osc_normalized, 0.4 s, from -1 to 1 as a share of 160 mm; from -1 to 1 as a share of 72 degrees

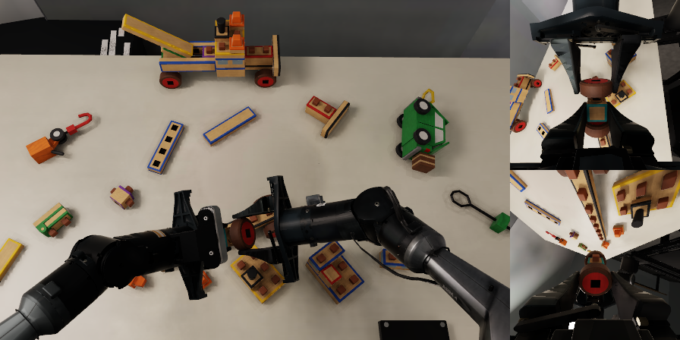R 222 14 179, 4 85 -52, -94 -15 -31, 51. L 218 55 167, 35 -59 -73, -93 -16 -32, 31. Camera 9 5 865, 43 -1 -90, 0 -100 1

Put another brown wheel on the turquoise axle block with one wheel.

[-0.005, -0.001, -0.003, 0.000, 0.000, 0.000, 0.23, 0.001, 0.002, -0.002, 0.000, 0.000, 0.002, 0.63]
